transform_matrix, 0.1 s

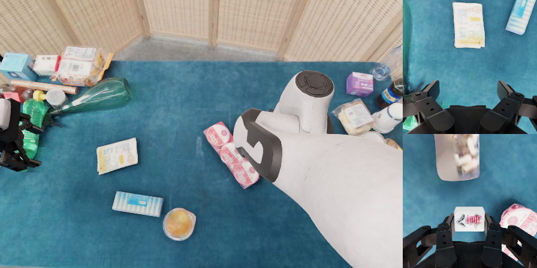R 532 -189 88, 0 0 -100, -90 43 0, 40. L 427 448 174, 7 -24 -97, -96 -29 0, 85. Camera 229 -21 845, 39 6 -92, 11 -99 -2
right matrix: -0.428 -0.904 0.003 0.532 -0.904 0.428 -0.002 -0.189 0.000 -0.003 -1.000 0.088; gripper: 0.040
left matrix: 0.282 -0.957 0.072 0.427 -0.926 -0.291 -0.241 0.448 0.251 0.001 -0.968 0.174; gripper: 0.085

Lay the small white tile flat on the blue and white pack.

right matrix: -0.413 -0.911 0.003 0.527 -0.911 0.413 -0.001 -0.175 0.000 -0.004 -1.000 0.087; gripper: 0.000
left matrix: 0.282 -0.957 0.072 0.427 -0.926 -0.291 -0.239 0.448 0.249 0.001 -0.968 0.174
